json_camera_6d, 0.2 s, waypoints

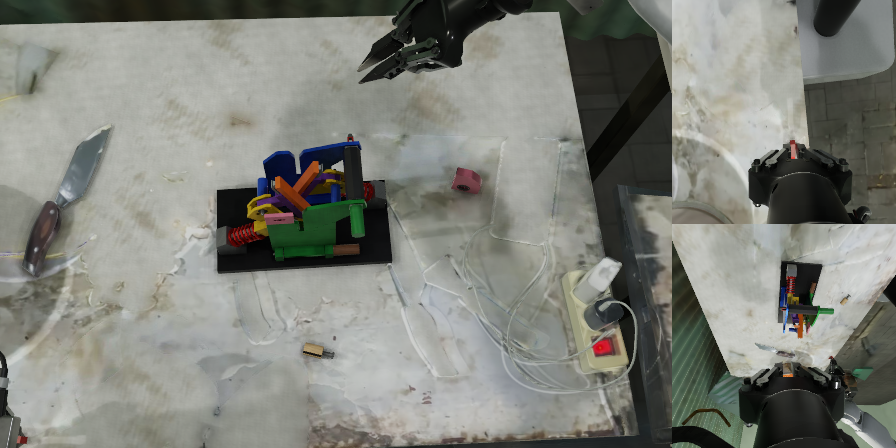R 33 -165 768, -68 33 65, 15 93 -32, 14. L -421 287 938, 1 33 94, -4 94 -33, 8. Camera 996, 0 -35 -94
{"right": {"position": [0.033, -0.165, 0.768], "rotation": [0.715, 0.124, 0.688, 0.149, 0.935, -0.323], "gripper": 0.014}, "left": {"position": [-0.421, 0.287, 0.938], "rotation": [0.999, 0.039, -0.021, -0.044, 0.943, -0.330], "gripper": 0.008}}

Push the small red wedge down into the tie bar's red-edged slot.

{"right": {"position": [0.032, -0.165, 0.768], "rotation": [0.720, 0.123, 0.683, 0.147, 0.934, -0.324], "gripper": 0.012}, "left": {"position": [-0.422, 0.282, 0.925], "rotation": [0.999, 0.026, -0.025, -0.033, 0.943, -0.330], "gripper": 0.000}}
